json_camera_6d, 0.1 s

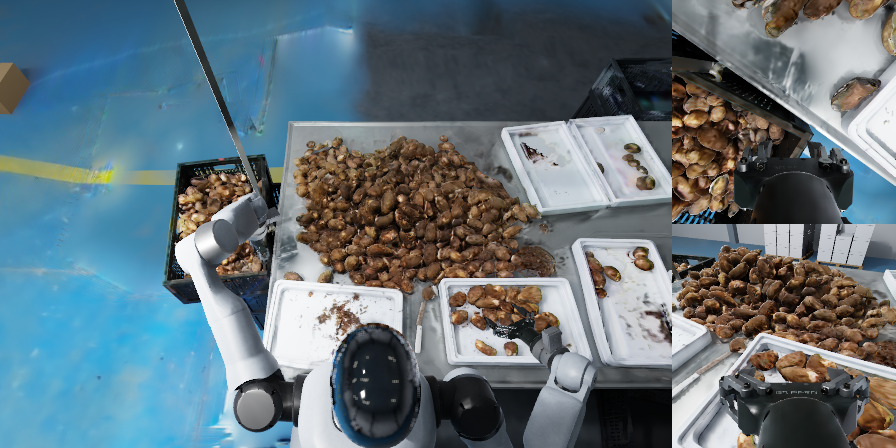R 531 282 1277, -29 -36 89, 93 -34 17, 102. L -281 126 1460, -6 57 82, 56 70 -44, 54. Camera 1402, -2 -50 -86
{"right": {"position": [0.531, 0.282, 1.277], "rotation": [-0.240, -0.872, -0.427, 0.927, -0.337, 0.166], "gripper": 0.102}, "left": {"position": [-0.281, 0.126, 1.460], "rotation": [0.827, -0.430, 0.363, 0.559, 0.702, -0.442], "gripper": 0.054}}

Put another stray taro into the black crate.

{"right": {"position": [0.531, 0.282, 1.277], "rotation": [-0.240, -0.872, -0.427, 0.927, -0.337, 0.166], "gripper": 0.102}, "left": {"position": [-0.220, 0.135, 1.451], "rotation": [0.783, -0.502, 0.368, 0.622, 0.639, -0.453], "gripper": 0.055}}
